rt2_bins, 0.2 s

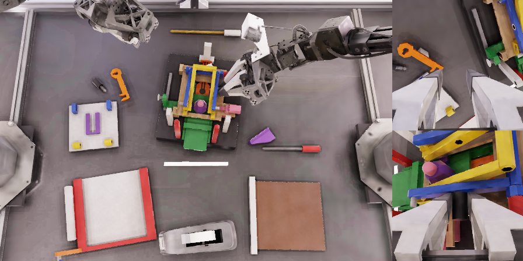R 160 -68 68, -21 81 -55, 86 -12 -50, 13. L 218 131 184, -2 -19 -98, -48 -86 17, 22. Camera -161 14 798, 30 -2 -96, -1 -100 1

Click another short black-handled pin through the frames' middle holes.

0 128 128 128 128 128 128 253 129 141 128 124 124 98 163
